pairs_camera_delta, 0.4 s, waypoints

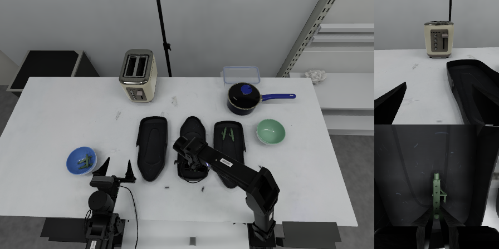R 36 197 893, 3 45 89, 100 5 -7, 9. L -284 156 824, 7 -84 54, 100 4 -6, 88. Camera 914, -3 -44 -90

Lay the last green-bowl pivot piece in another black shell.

R: position x=+1 y=-1 z=+1 rotation rx=+0.3 ry=+0.3 rz=+0.0 grip=-9
